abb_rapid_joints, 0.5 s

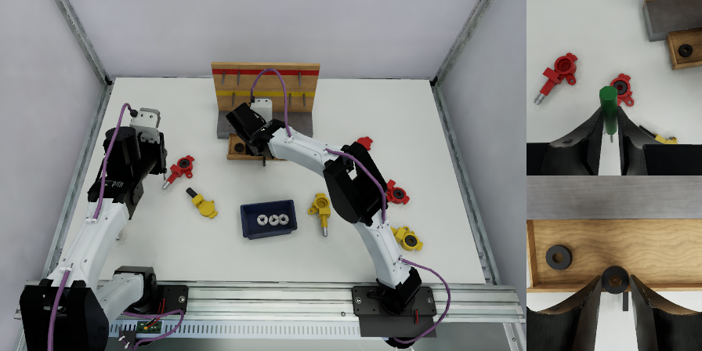R joints 45 131 105 -31 29 36, 432 28 54, 68 -2 -73, -1 -100 3, 30. L joints -2 58 39 -9 6 3, 330 279 175, 88 -13 -47, -15 -99 -1, 15. Camera -174 16 938, 50 0 -87, 1 -100 0
T_ROB_R: MoveAbsJ [44.6,131.0,105.3,-31.5,29.4,35.7], vmax, fine, tool0;
T_ROB_R: g_MoveTo 29.5;
T_ROB_L: MoveAbsJ [-1.9,57.8,39.2,-8.8,5.8,3.3], vmax, fine, tool0;
T_ROB_L: g_MoveTo 14.6;

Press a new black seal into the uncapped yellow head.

T_ROB_R: MoveAbsJ [44.7,111.3,84.0,-28.5,29.3,35.4], vmax, fine, tool0;
T_ROB_R: g_MoveTo 0.0;
T_ROB_L: g_MoveTo 0.0;
